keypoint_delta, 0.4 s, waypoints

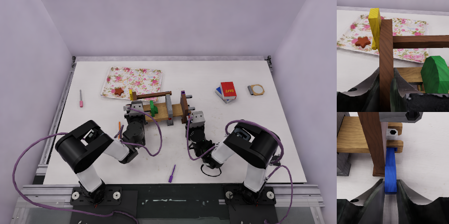R 106 914 501, -17 25 95, 98 0 18, 14. L -137 827 537, -13 -2 99, 99 -1 13, 14. Camera 952, 0 85 53, 100 0 0

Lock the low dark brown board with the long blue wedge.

R506500505507494502478494498 L502501499490501498518500503
